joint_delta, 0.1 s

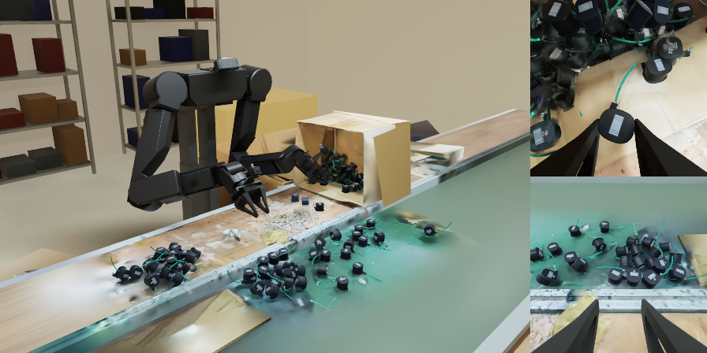R joints -19 26 44 -111 -15 -47 56, 466 -165 126, 85 0 -53, 0 -100 1, 42. L joints -4 9 2 111 -39 56 -79, 290 320 61, 27 65 -71, 91 -40 -2, 34. Camera 1408 -997 700, -70 63 -34, 67 74 0

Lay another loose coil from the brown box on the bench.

R500500500500500500500501 L499517452509495481506466
